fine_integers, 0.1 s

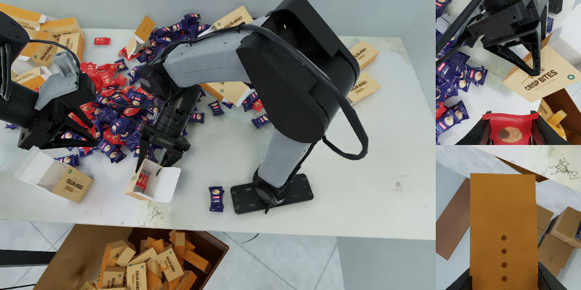R 72 -131 137, -66 58 -48, -33 -79 -52, 40. L 119 -54 231, -10 -53 -84, -96 -16 21, 29. Camera -121 -246 599, 43 -7 -90, -18 -98 -1
7203,-13084,13666,-22554,1124,10476,4031,11913,-5354,23108,20474,-16320,3606,2865

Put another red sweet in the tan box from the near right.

7203,-13084,13666,-22557,1129,10481,3856,8644,-9357,25505,17054,-17954,4628,1806
